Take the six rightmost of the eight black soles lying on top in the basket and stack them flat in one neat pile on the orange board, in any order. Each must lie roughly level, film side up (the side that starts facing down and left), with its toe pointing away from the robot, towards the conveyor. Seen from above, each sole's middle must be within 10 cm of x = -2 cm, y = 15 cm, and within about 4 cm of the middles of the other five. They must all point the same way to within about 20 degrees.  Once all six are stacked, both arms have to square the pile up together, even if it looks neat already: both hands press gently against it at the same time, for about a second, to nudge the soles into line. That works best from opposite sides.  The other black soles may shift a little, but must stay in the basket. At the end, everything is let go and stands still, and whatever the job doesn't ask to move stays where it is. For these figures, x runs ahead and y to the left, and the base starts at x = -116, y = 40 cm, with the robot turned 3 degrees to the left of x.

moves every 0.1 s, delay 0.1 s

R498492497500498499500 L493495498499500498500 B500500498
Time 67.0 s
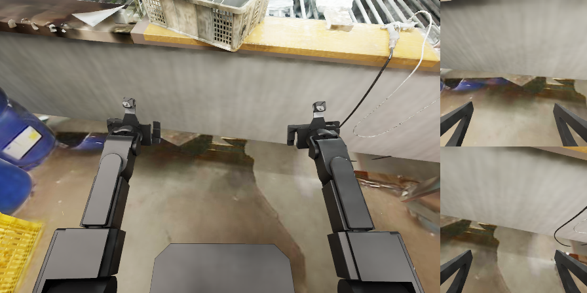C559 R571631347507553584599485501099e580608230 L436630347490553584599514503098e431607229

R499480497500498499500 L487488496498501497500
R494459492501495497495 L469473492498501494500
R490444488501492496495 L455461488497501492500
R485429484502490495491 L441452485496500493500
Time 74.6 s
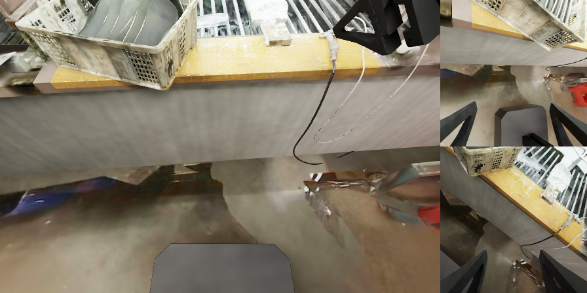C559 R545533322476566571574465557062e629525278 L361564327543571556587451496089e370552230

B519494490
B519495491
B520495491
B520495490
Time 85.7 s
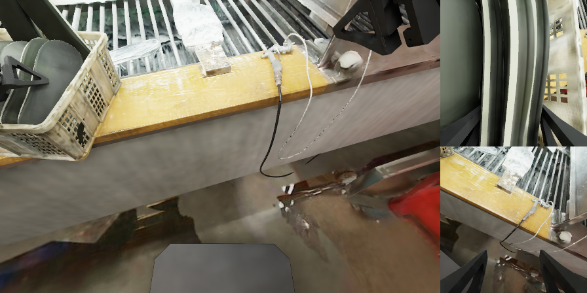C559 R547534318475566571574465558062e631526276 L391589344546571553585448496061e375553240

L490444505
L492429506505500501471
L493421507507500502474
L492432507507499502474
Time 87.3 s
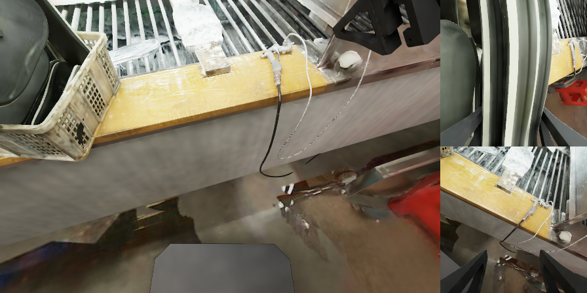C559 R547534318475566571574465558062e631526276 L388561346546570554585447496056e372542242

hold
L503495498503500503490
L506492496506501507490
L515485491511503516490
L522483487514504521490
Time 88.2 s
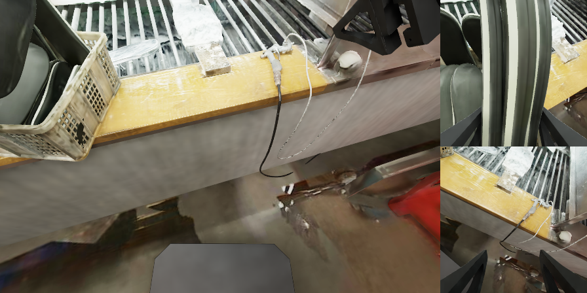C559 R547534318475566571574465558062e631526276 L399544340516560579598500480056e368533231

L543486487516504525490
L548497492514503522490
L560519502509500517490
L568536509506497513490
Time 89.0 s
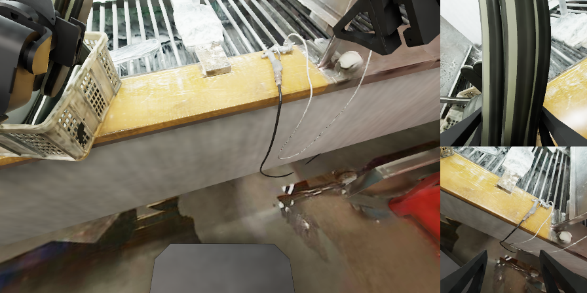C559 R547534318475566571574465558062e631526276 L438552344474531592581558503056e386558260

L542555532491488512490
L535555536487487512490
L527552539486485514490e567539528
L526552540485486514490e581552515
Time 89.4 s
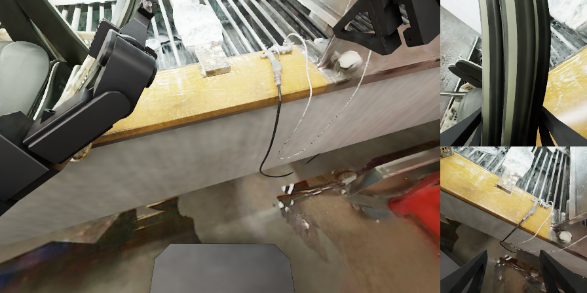C559 R547534318475566571574465558062e631526276 L450569357451532581565576509056e410573276

L525560536483483508490
L523566533482483509490
L523561533482484512490
L520551533484484513490e571492526
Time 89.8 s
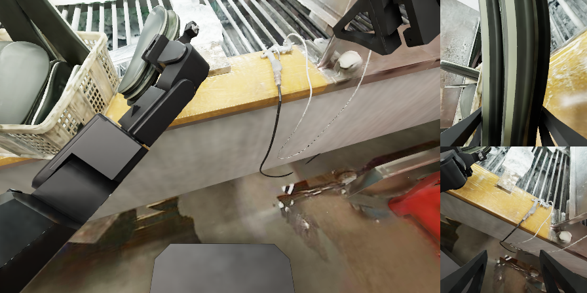C559 R547534318475566571574465558062e631526276 L459590370430538560552585506056e439583284

L518543527488487511490e564486524
L518543518489490509490
L509539506493492508490
L503531501495494507490
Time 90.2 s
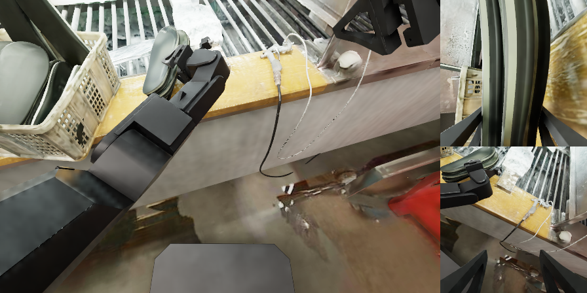C559 R547534318475566571574465558062e631526276 L464603379417536544542591505056e458578292

L504522498497498505490
L505514499498499504490
L508505501500501503490
L509501502500502503490
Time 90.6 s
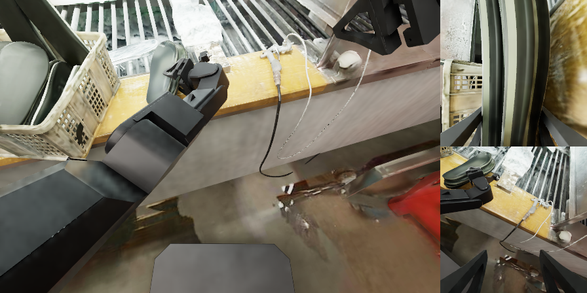C559 R547534318475566571574465558062e631526276 L462611378414534539538592504056e464575294

L509498502
L509498501
L509498501
L509498500
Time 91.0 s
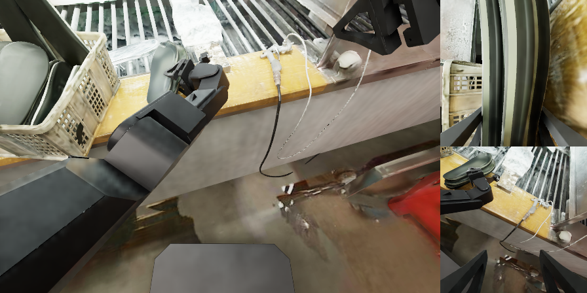C559 R547534318475566571574465558062e631526276 L462611378414534539538592504056e465574295

L509498501
L509498501
L507499500
L505498500
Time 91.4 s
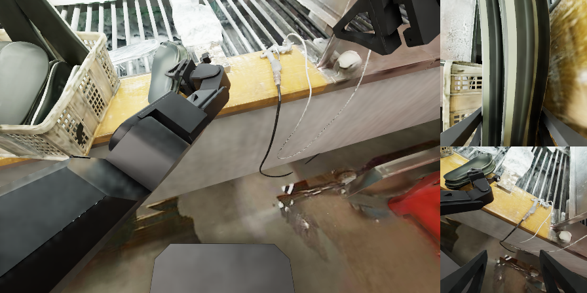C559 R547534318475566571574465558062e631526276 L463611378414533539538593504056e465574295

L503498501
L502499501
L502499500
hold
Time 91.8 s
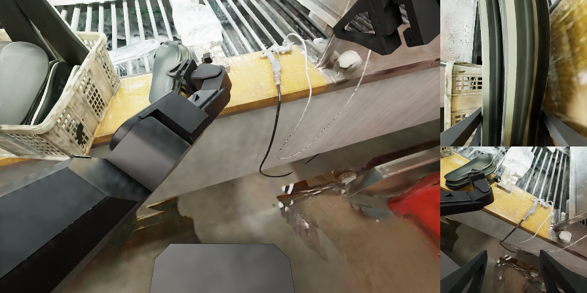C559 R547534318475566571574465558062e631526276 L464611378414533540537593503056e466574295

hold
hold
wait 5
L499501500500500500509
hold
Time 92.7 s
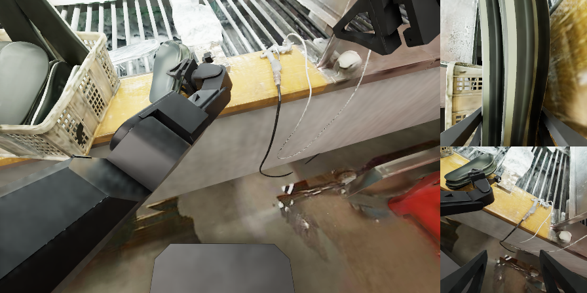C559 R547534318475566571574465558062e631526276 L464610378415532541537593504056e466574295

hold
hold
hold
L499501500500499500517
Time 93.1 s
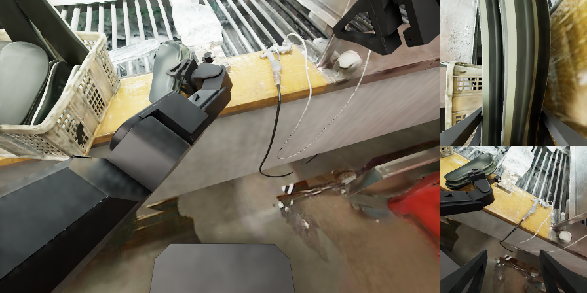C559 R547534318475566571574465558062e631526276 L464610378415532541537593504057e466574295

L499501500500499500517
L500502499499500500511
L501505497
L500505497
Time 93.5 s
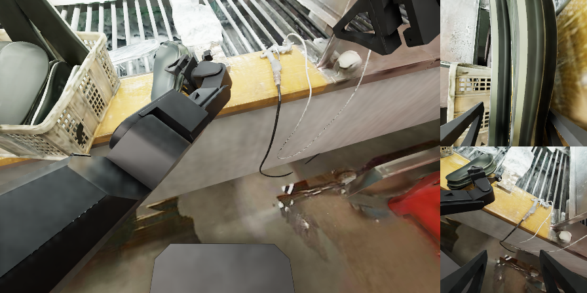C559 R547534318475566571574465558062e631526276 L464609379415532541537593504071e466573295

L500506497
L502505498499500499510
L503504498499500500510
L511504498499502500507
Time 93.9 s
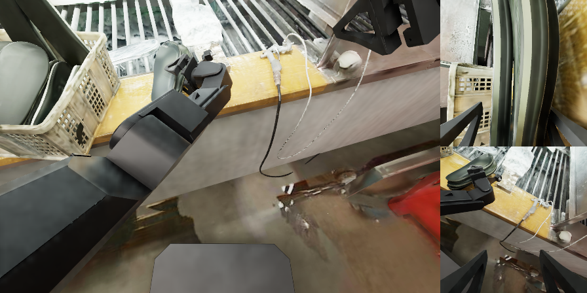C559 R547534318475566571574465558062e631526276 L464609379415532541537593505079e466573295

L519505498499504500500
L529503499499507500500
L534502500499508500500
L531493499502511495500
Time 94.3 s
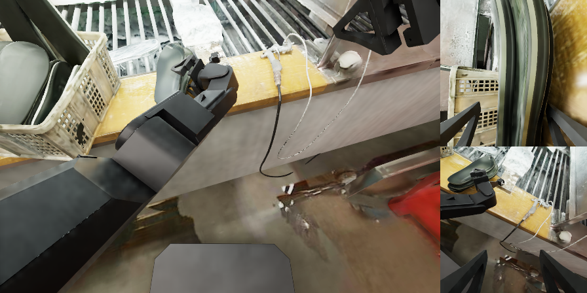C559 R547534318475566571574465558062e631526276 L471610379417532545537593502079e468574294

L527486498504513491500
L516475494508517484500
L502468492508519480500
L488455486512515478500
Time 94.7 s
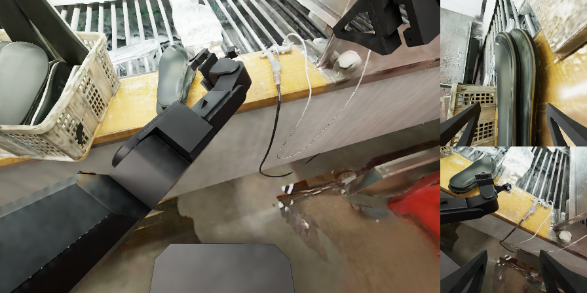C559 R547534318475566571574465558062e631526276 L483603379434541563550586496079e463581288

L481448481513512477500
L467449474511505478500
L453453467509499480500e468522467
L447459465508498480505e473521465
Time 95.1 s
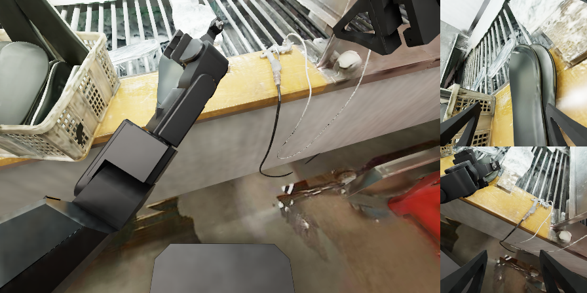C559 R547534318475566571574465558062e631526276 L472582370459547578574567499079e444591277

L444463463507497478505
L434465467507498480505
L427466471508499480500
L420473472507499480500e459505465
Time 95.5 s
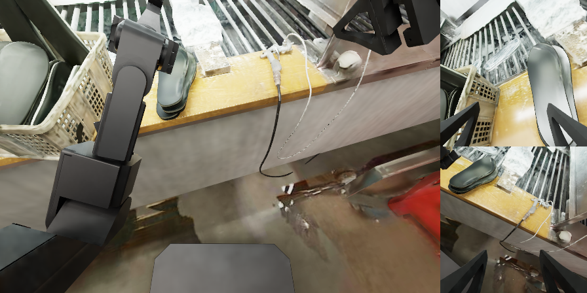C559 R547534318475566571574465558062e631526276 L451569357476552582592538503083e432595265

L418478474507500480500e458502462
L415482476506500480500
L413485478503500482500
L412492482499498483500
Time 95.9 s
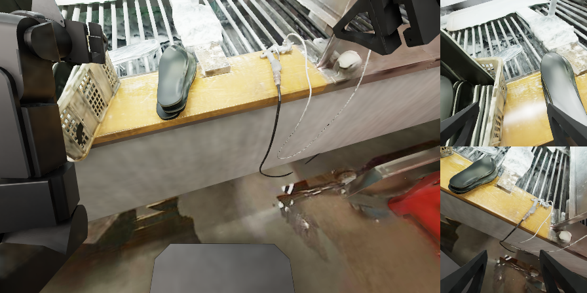C559 R547534318475566571574465558062e631526276 L423559348499549587600507497083e414593253

L414501488495498483500
L414512493491499483500e448469473
L413516495488500483500e445460474
L410519493485500485500
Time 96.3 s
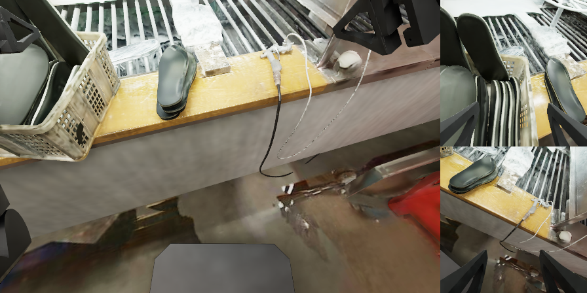C559 R547534318475566571574465558062e631526276 L399557345514551585599486492083e399585246

L412516495487499483500
L419515499489499482500e463451496
L425518500488500482500e464444502
L434531500483501488500
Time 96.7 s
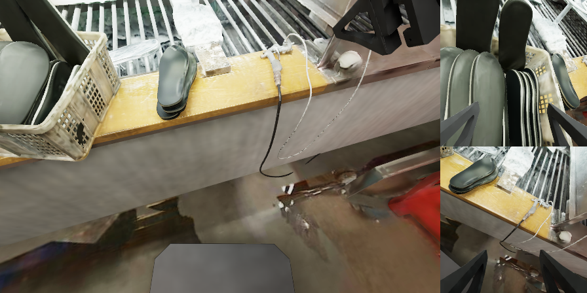C559 R547534318475566571574465558062e631526276 L367562344531560573592463491083e383566244

L452534506485501486500
L474540508486502487500
L485539505487502490500e498467529
L497531502490501493500e498478517
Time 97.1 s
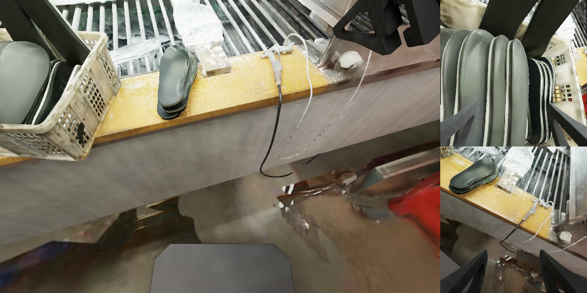C559 R547534318475566571574465558062e631526276 L356572347544566561586450492083e379552253

L501528496490500497500
L503517496495500498500
L502511497497501499500
L501509497
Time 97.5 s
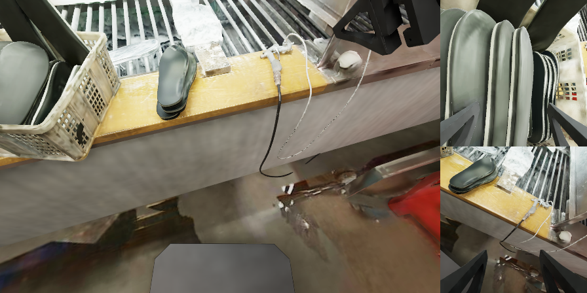C559 R547534318475566571574465558062e631526276 L357577347546569556585448495083e379548256

L500507498e498497498
L500505499e498497498
L497504497
L498501499
